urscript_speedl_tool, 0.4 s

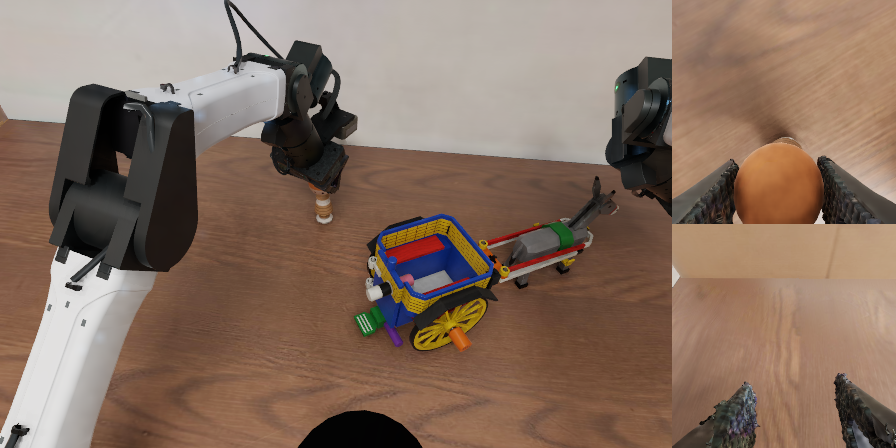R 494 368 401, 87 49 2, 2 -1 -100, 43. L -11 480 574, 28 90 33, 79 -2 -61, 43. Camera 567, 2 71 70, 100 -3 0

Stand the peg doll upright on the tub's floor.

speedl(in_tool([0.000, 0.000, 0.000, 0.00, 0.00, 0.00]), a=5) # right
rq_move(138) # right
speedl(in_tool([0.019, 0.094, -0.227, -0.02, 0.00, 0.02]), a=5) # left
rq_move(145) # left
